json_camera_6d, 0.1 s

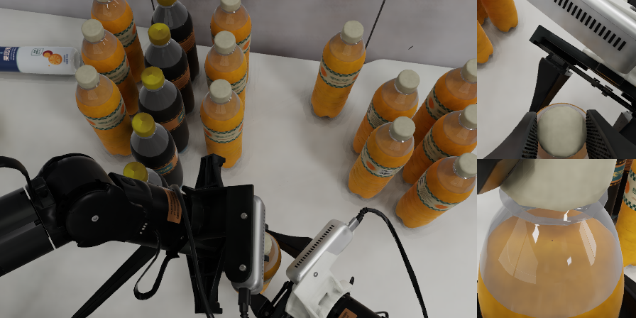R 21 128 669, -72 -42 56, 64 -72 28, 64. L 20 94 587, 67 28 69, -1 93 -37, 30. Camera 865, 0 -36 -93
{"right": {"position": [0.021, 0.128, 0.669], "rotation": [-0.287, -0.554, -0.781, 0.636, -0.720, 0.278], "gripper": 0.064}, "left": {"position": [0.020, 0.094, 0.587], "rotation": [0.741, -0.239, -0.628, -0.009, 0.931, -0.365], "gripper": 0.030}}

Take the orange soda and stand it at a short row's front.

{"right": {"position": [0.022, 0.128, 0.670], "rotation": [-0.282, -0.559, -0.780, 0.638, -0.716, 0.283], "gripper": 0.050}, "left": {"position": [0.022, 0.096, 0.594], "rotation": [0.747, -0.253, -0.615, 0.001, 0.925, -0.379], "gripper": 0.016}}
